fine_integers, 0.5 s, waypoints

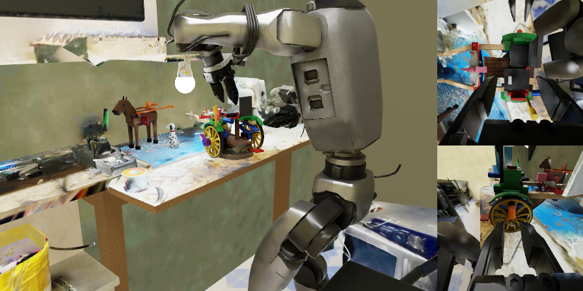R 193 -80 68, 27 95 -14, 96 -28 -2, 21. L 239 42 148, -13 -36 -92, -96 26 4, 56. Camera -363 749 302, 64 -71 -29, -74 -67 0
19295,-7984,6842,-15374,-11350,-13102,2059,23917,4217,14805,17005,-22138,2956,5638

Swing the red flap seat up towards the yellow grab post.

19292,-8006,6855,-15376,-11352,-13097,2095,23560,3691,12414,16970,-22153,2838,5744
